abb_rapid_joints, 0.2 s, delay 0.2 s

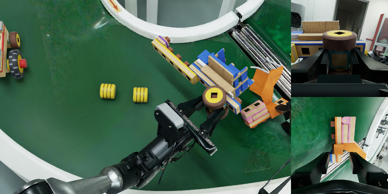R joints -8 108 -65 66 32 -13, 472 -256 67, 63 38 -68, 45 53 72, 44. L joints -45 109 -57 -6 -55 -8, 399 -61 226, 76 -62 18, -65 -73 20, 31. Camera 10 22 1019, 42 9 -90, 20 -98 0
T_ROB_R: MoveAbsJ [-8.2,108.4,-65.0,66.4,31.5,-13.0], vmax, fine, tool0;
T_ROB_R: g_MoveTo 43.8;
T_ROB_L: MoveAbsJ [-44.8,108.9,-57.5,-6.1,-54.9,-8.5], vmax, fine, tool0;
T_ROB_L: g_MoveTo 31.0;

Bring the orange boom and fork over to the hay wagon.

T_ROB_R: MoveAbsJ [-8.1,108.5,-64.9,65.7,31.2,-13.0], vmax, fine, tool0;
T_ROB_R: g_MoveTo 42.5;
T_ROB_L: MoveAbsJ [-45.0,108.9,-57.5,-6.9,-55.2,-8.4], vmax, fine, tool0;
T_ROB_L: g_MoveTo 0.4;
